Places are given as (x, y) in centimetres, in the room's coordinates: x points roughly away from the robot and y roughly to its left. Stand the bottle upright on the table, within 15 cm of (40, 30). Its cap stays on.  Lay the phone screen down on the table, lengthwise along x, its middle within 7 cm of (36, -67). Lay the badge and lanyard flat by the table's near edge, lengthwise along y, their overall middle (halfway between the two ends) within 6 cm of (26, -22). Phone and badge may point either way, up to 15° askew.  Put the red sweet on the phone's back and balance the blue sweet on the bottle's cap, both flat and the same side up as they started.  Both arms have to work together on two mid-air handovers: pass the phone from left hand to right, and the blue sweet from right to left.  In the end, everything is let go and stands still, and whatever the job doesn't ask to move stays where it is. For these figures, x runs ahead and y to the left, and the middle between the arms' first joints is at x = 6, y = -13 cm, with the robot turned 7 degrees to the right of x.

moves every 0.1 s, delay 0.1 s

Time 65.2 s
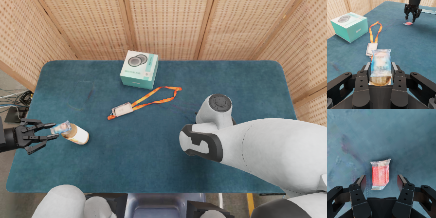C568 R541707305500600500449500414058e550555235 L396665295575555537545500410035e424549223

R502514503 L500509506
R503510504 L500507506
R503507504 L500505507
R503506504 L500504507
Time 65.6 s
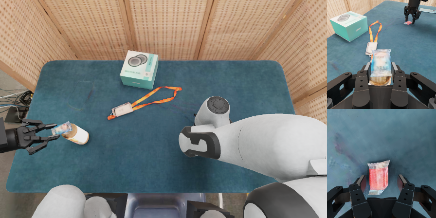C568 R540710305499600499449499414058e550557239 L396666294575555537544500410035e422549224

R504505504 L500504507
R504505504 L499504506
R503505503 L498503505
R501505502 L497501504
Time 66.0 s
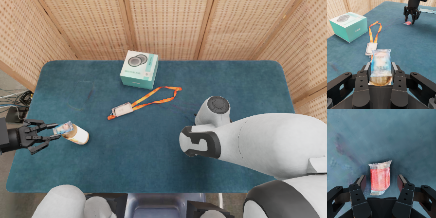C568 R541711306499600500449499414058e550557239 L396667295576554537544501410035e421550225

R500503501 L497499503
L497498502
L499498500
hold
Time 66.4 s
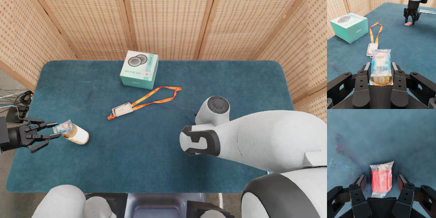C568 R541712306499600499449499414058e550558241 L396667296576553538544501410035e419550225

L500499498
L500499498
L500499498
L500499498
L500499498
L501499498
L501499499
L501499499
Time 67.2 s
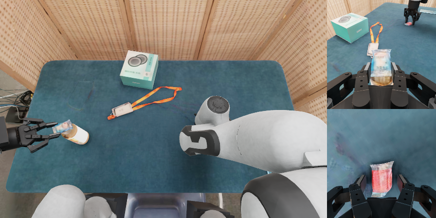C568 R541712306499600499449499414058e550558241 L395667296576553538544501410035e419550225

L501499499
L501499499
L501499499
L501499499
L501499499
hold
R500500498
R500500498
R500500497
R500500497500500500490 L500499499499499501533
R500500498500500500490 L500499499499499501533
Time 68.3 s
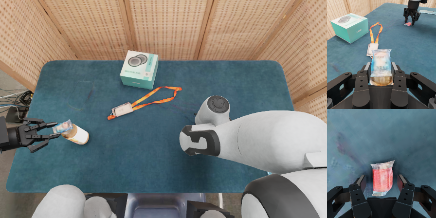C568 R541712307499600500449500414057e550558241 L395667296576553538544501410035e419550225

R500500498500500500482 L501499499499500501533
R500499499500500500491 L501500499499500500523
R500499500500500500469 L501501498499500500512
R500499500500500500477 L501501498
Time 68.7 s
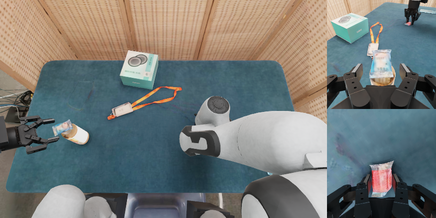C568 R541712306499600500449499414038e550558241 L395667297576553538544501410067e419550225

R500500500500500500478 L501501498
R500501499500500500485
R500501500500500500485
R499501500500500500485
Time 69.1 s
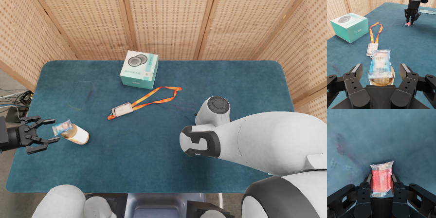C568 R541712306500600500449500414031e550557240 L396667296576553538544501410068e420550225

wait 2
R500491501 L493495496
R500482501 L486490493
R506472499 L487485491499500505508
R511466496 L489481492498500509508
R524465490 L506480497495501517508
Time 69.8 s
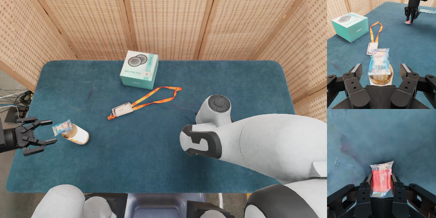C568 R542708306500600500449500414031e550556237 L393665295575555538545501411072e423550224

R536466485 L522481501493501524500
R553475478 L547486506490501533500
R564482474 L566491510489501540500
R572489471 L576496516489499543500
